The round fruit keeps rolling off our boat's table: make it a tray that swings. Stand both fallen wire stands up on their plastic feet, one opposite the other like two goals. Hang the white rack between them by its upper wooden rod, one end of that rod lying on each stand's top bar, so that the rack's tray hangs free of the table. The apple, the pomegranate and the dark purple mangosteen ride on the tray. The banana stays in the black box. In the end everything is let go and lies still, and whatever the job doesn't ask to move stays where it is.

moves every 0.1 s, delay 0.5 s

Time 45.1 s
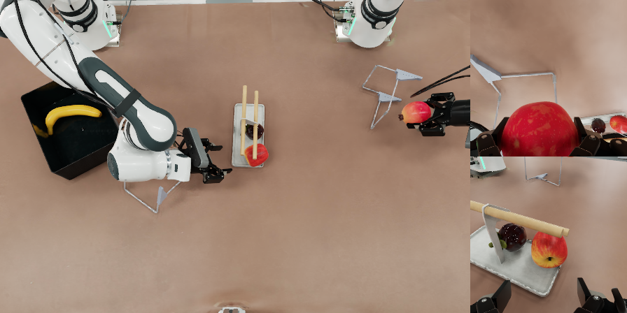C570 R489741338574562526539491409082e378634398 L629727368434569529457497410079e634601429

R440492517476492533500 L413508534501489500490
R441493518476492532500 L416514540501489500490
R442494518477491531500 L420521542501489500490
R443494518477491529500 L423526542501488499490
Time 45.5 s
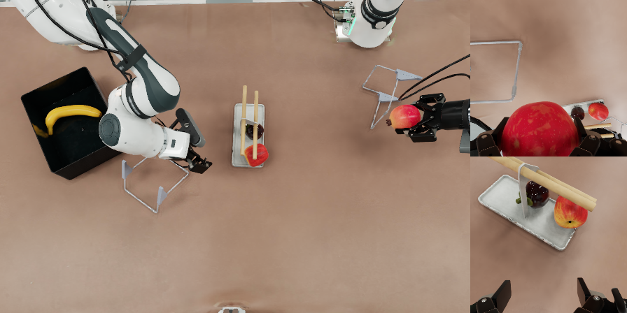C570 R471737339545588513552486416082e381616412 L610714359434571525462497407079e628597436

R443496515477491528500 L426532542502488499490
R444498513478491527500 L429537541502488499490
R449501512481492524500 L434541538502489499490
R453502510483493523500 L438545535501490499490
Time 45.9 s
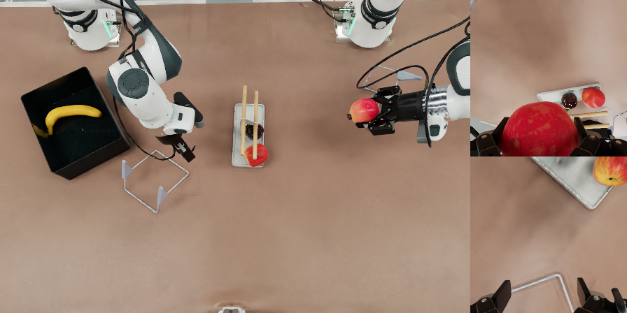C570 R454736342510599492566487426082e385607425 L581715365429568520470497405079e622593443

R460501507486495519500 L448548529501491498490
R467499505488496516500 L455550524501492498490
R476497503492498512500 L465546518501493498490
R482497501494499509500 L473541513501494498490
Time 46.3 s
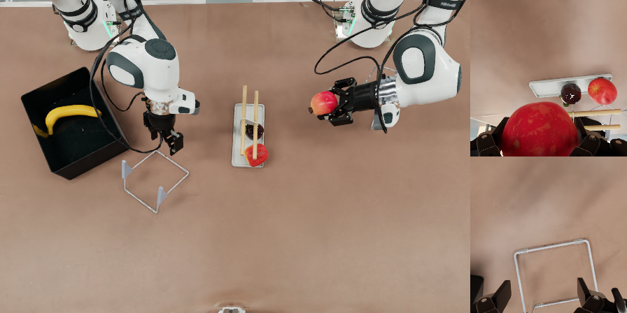C570 R438737345482592466577492437082e387603434 L556724375425565513481498402079e616593446

R488496500496500506500 L482532507501496497490
R492496499497501503500 L487524502501497497490
R493497499498501502500 L493516500500498497490
R494497500 L497512499499499497490
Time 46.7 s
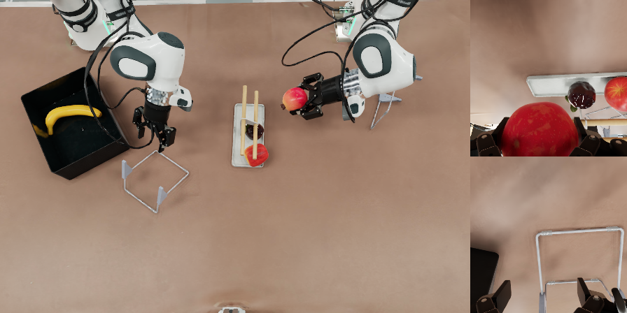C570 R427739347468581451582498443082e389602437 L537734384422563506491499400079e610594442

R494497500 L500509500499499496490
R495498500 L501508501499500496490
R496498501 L501508502499500496490
R497498501 L501508502499500496490
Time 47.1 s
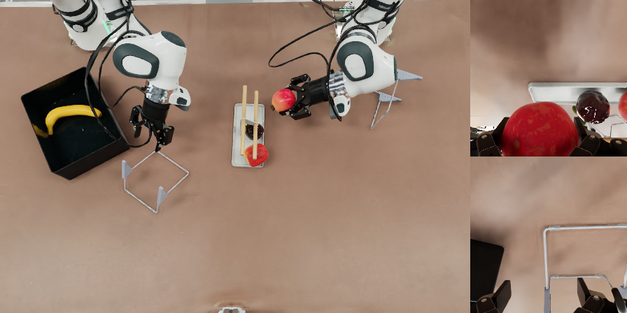C570 R425739347465578448583500445082e390602438 L531742387421562504495501400079e606598435

R499499501 L500507502
L500505502
L500503500
hold
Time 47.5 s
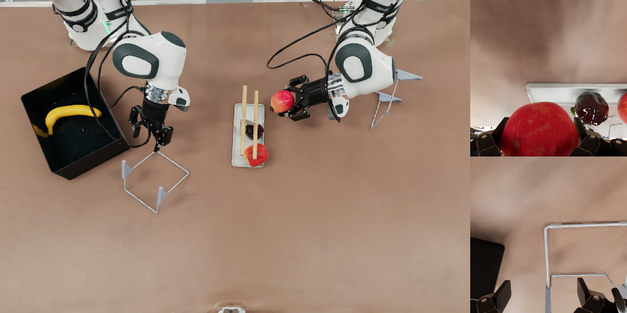C570 R424739347464578448583501444082e390602438 L530742386422562503496500400079e606598434

hold
hold
hold
hold
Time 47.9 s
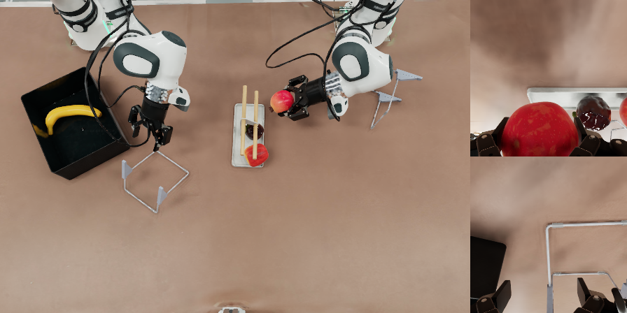C570 R424739347464577448583501444082e390602439 L530744387424564503496500400079e605599434

R498503497500500500460 L498502500
R497507494500500500460 L494504500
R495515488500499500460 L484509501
R493524482500499499478 L475515502
R491533478501499499495 L466520503501501500490
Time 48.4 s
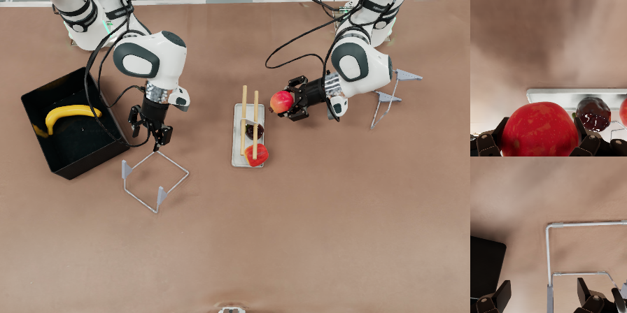C570 R424739347464577448583501444082e390602439 L530744387424565503496500400079e605599434

R491540475 L461523503
R493540473 L462521502
R495538473 L464518500
R499531477 L469514499
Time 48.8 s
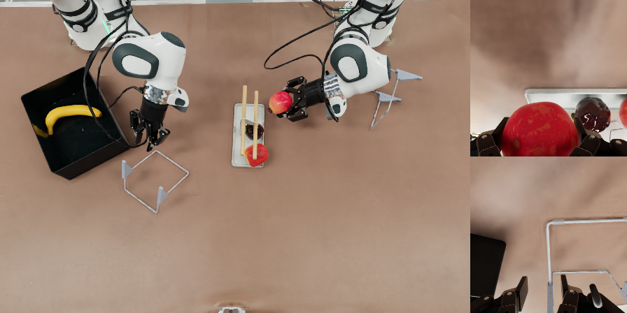C570 R422739346463576447583501444043e390603438 L528745386423564502497499400079e604600432

R502525481 L474510499
R505518486 L482507499
R506513489 L487506499
R506510491 L493503499
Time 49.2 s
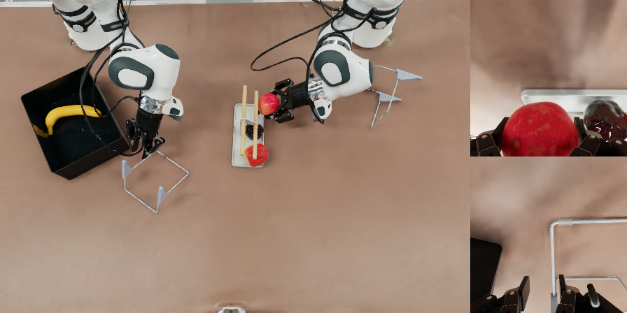C570 R417746341463576447583501444040e393606434 L518751388423564503496500400079e599604427

R506509492 L496501499
R504508493 L498499499
R502507495 L498498499
R502505497 L499498499
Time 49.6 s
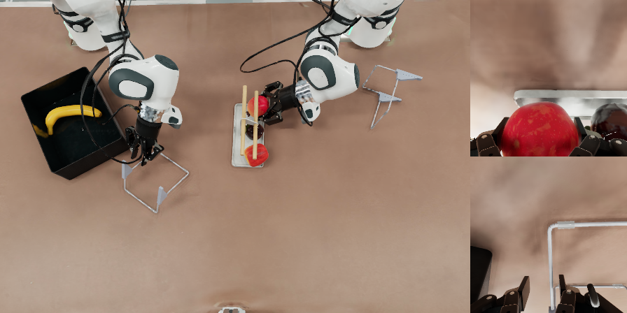C570 R416751338463576447583502444040e396610430 L510754388423564504496501400079e595609423

R502502499 L499498500
R502500501
R501498502
R501498503
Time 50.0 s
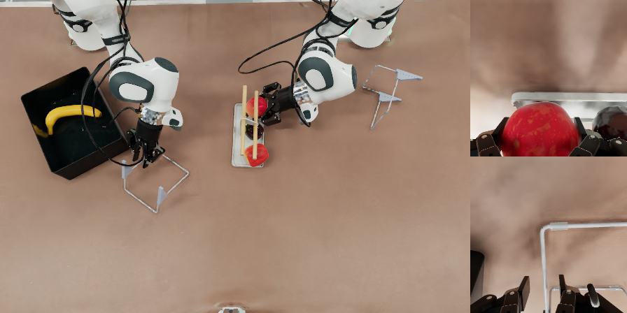C570 R417753336464577447583501445040e397611429 L509755388423564504496501400079e595610422

R500498503
R500498502
R499498502
R498498501
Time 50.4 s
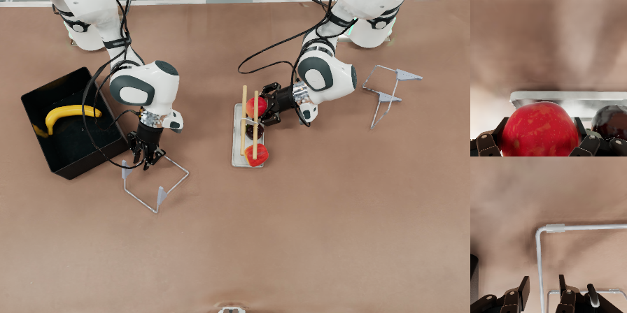C570 R417754335464577447583501445040e398612428 L509755387423564504496500400078e595610422

R498498501
R498498501
R499498502
R499498502
R499498502
R499497501
R499497501
R498497501
R498498502
R498499502
R498499502
R499500502
hold
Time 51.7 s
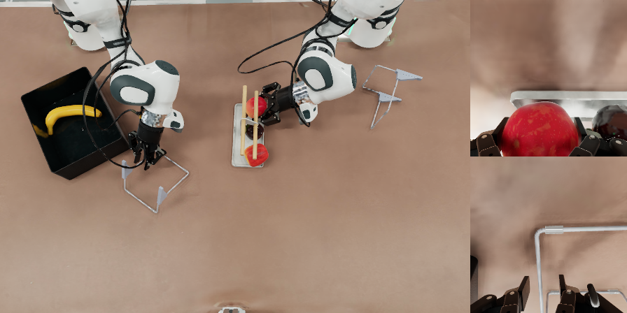C570 R418754335465577447583500445040e398612428 L509755388423564504496500400078e595610422

hold
hold
hold
hold
